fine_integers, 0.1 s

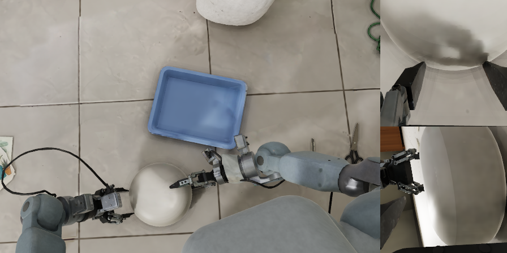R 264 34 55, 10 94 -33, -5 -33 -94, 101. L 277 173 29, -7 -64 -77, -99 10 1, 64. Camera 94 56 1453, 23 -9 -97, -36 -93 0
26429,3373,5508,-19060,1172,-645,10140,27724,17304,2898,17104,-18926,6165,6424

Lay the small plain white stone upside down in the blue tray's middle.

26629,3728,7163,-18206,1015,-775,10140,27707,16929,2494,17054,-18949,6194,6366
